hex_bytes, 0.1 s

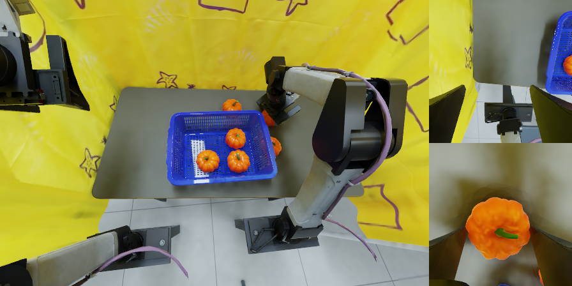R 265 535 386, 44 87 23, 51 -3 -86, 87. L -286 247 193, -6 86 50, 99 1 10, 87. Camera 564, 4 90 43, 100 -5 0

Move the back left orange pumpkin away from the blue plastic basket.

8008008008008008000BC800800800800800800000
